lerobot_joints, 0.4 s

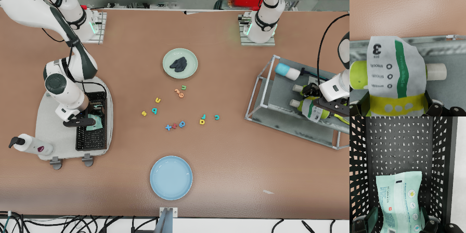R joints 4 22 11 -122 -8 144 15, 548 -375 62, 0 -1 -100, 9 -100 1, 70. L joints 1 5 7 -116 4 115 28, 532 604 239, -11 5 -99, -40 -92 0, 79. Camera 882 21 1035, -33 0 -95, 0 100 1
{"right_j1.pos": 3.6, "right_j2.pos": 22.3, "right_j3.pos": 11.3, "right_j4.pos": -122.4, "right_j5.pos": -7.8, "right_j6.pos": 143.9, "right_j7.pos": 15.4, "right_grip.pos": 79, "left_j1.pos": 0.9, "left_j2.pos": 5.4, "left_j3.pos": 6.7, "left_j4.pos": -116.4, "left_j5.pos": 3.9, "left_j6.pos": 114.6, "left_j7.pos": 28.3, "left_grip.pos": 89}

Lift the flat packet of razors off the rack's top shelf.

{"right_j1.pos": 3.2, "right_j2.pos": 20.5, "right_j3.pos": 11.9, "right_j4.pos": -122.7, "right_j5.pos": -7.0, "right_j6.pos": 142.4, "right_j7.pos": 14.7, "right_grip.pos": 79, "left_j1.pos": 0.7, "left_j2.pos": 4.4, "left_j3.pos": 6.5, "left_j4.pos": -115.3, "left_j5.pos": 4.0, "left_j6.pos": 112.4, "left_j7.pos": 27.6, "left_grip.pos": 43}
